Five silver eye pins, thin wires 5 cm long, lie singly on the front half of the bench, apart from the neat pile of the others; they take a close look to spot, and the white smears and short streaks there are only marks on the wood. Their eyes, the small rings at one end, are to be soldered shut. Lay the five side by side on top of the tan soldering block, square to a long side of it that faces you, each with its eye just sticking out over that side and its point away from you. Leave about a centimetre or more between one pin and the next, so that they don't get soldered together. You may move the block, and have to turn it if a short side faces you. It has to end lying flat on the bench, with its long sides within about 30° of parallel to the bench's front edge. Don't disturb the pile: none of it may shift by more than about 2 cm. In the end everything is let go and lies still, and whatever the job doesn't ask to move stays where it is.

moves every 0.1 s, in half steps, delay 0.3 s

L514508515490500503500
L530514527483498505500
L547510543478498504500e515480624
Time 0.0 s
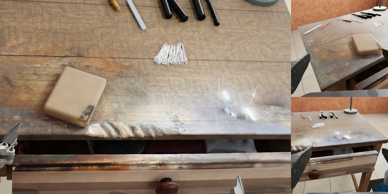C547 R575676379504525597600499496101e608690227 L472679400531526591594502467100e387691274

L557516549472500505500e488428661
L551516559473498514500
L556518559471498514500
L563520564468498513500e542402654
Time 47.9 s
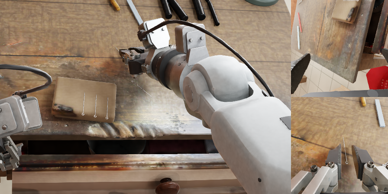C547 R522701461463558573589499546019e583638323 L478683402517567572537564433100e389590319

R500496500
R502496501
R502496501
R502496501
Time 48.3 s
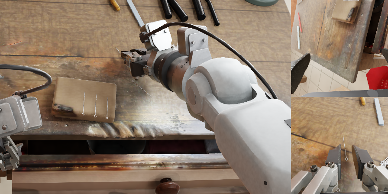C547 R522701460462558572588499547019e585638322 L478683402517567572537564433100e389590319

R502496501
R502496501
hold
hold
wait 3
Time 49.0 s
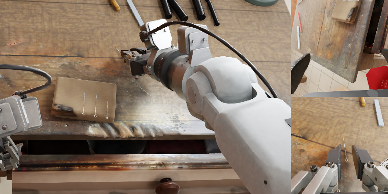C547 R522700460461558572588500547019e583638323 L478683402517567572537564433100e389590319

hold
R495508505498494499495
R491514513495488497495
R496518516495488495494
R504516514495490495500
R509516510497496497500
R508516506
R502518499499500498495
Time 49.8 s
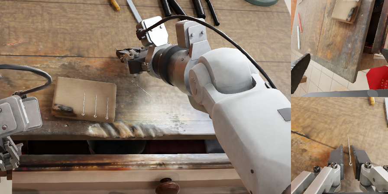C547 R520703462457561566584500555013e577638325 L478683402517567572537564433100e389590319

R497516497499498498495
R497512497499498498495
R497512497500498500495
R497512497
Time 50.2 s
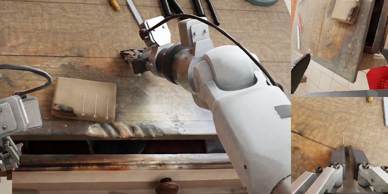C547 R521704463457561566584500554007e575639326 L478683402517567572537564433100e389590319

R497510497
R497498497
R497484497
R487462489
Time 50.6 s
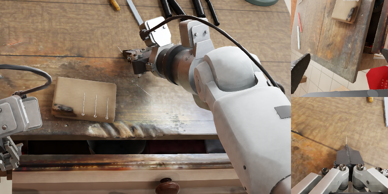C547 R521704463456561566584500555001e575638326 L478683402517567572537564433100e389590319

R477446485
R474462488
R481488493
R495504497
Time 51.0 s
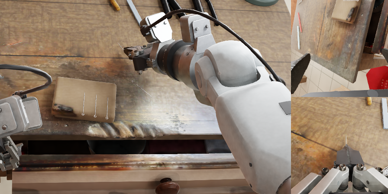C547 R521698462458562566584500554001e577636325 L478683402517567572537564433100e389590319

R498504499
R498504499
R498504499
R498504499
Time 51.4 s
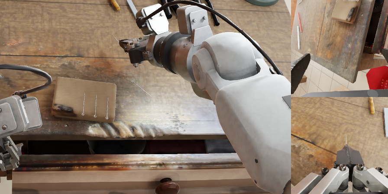C547 R518696461456561566583500555001e579634325 L478683402517567572537564433100e389590319

R498504499
R499504498
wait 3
R492494486498506499500
R486486471498512499500
R465472447498518499500
R452468432496524499500
R438470417496524501500
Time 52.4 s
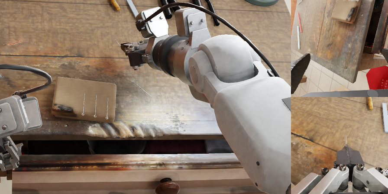C547 R520696458464563569588499547001e583634323 L478683402517567572537564433100e389590319

R437476414499524502500
R439492405501528502500e507508496
R438500403502532501500e489514505
R438512403502530499500
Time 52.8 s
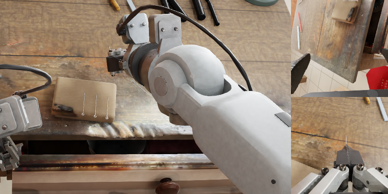C547 R513692445478565573596499530001e589634321 L478683402517567572537564433100e389590319

R437520407505528503500
R452520432505520503500
R464518452501510502500
R488506480500506500500
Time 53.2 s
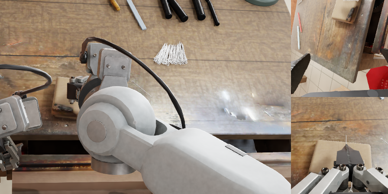C547 R505693428498562578600499504001e587638321 L478683402517567572537564433100e389590319

R494502493e496514499
Re499512498
hold
hold
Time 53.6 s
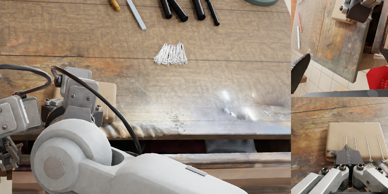C547 R501696422501562578600499499001e583642322 L478683402517567572537564433100e389590319

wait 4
R498508509
R498518517500502500500
R499516513
R500512506
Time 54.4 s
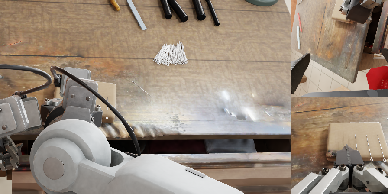C547 R500696422501562579600499499001e582644322 L478683402517567572537564433100e389590319

R500508506
R499508504500500500512
R501504502500500500512
R500500500501500502509
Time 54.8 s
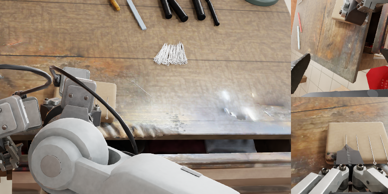C547 R500698424502562578600499498001e581645323 L478683402517567572537564433100e389590319

hold
R500494500
R498490501
R498478501500500500509
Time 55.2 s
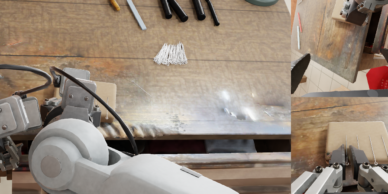C547 R500699424502562578600500498011e581645323 L478683402517567572537564433100e389590319

R501468502502500499509
R499474502502500499506
R500490500
hold
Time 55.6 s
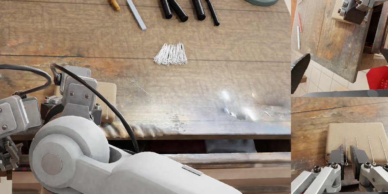C547 R500695424502562579600500498018e581644323 L478683402517567572537564433100e389590319

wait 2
R515488508493490496500
R531480514485480492500
R567468532482470488500
R581470538477460485500
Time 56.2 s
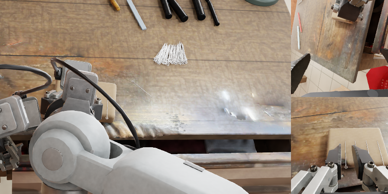C547 R500695424499564577600498502020e584640322 L478683402517567572537564433100e389590319

R586478541482466486500
R572488536487474489500e518416489
R556506524487474491500e500396494
R564504528489476491500
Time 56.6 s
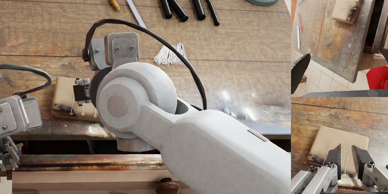C547 R513690430485576563594492533020e591626319 L478683402517567572537564433100e389590319

R564512530492476492500
R562516529492474494500
R561524527492474494500e470468510
R559526527493474496500e459478517
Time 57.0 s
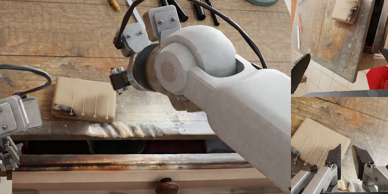C547 R520691433477581554586492550020e591614319 L478683402517567572537564433100e389590319

R559526527495476495500
R557528528495480497500
R541524520497486497500
R529520517499492498500
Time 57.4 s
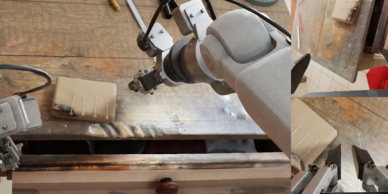C547 R529696436468585542573494568020e585610321 L478683402517567572537564433100e389590319

R515508510
R510504506
hold
hold
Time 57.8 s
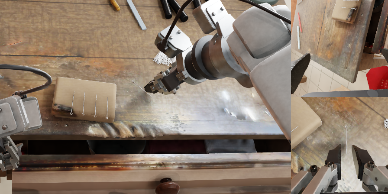C547 R535700439465585539568494574020e581614323 L478683402517567572537564433100e389590319

hold
R489510507500500500495
R481518514500500500495
R478522512498500501494
R489518511
R500516508
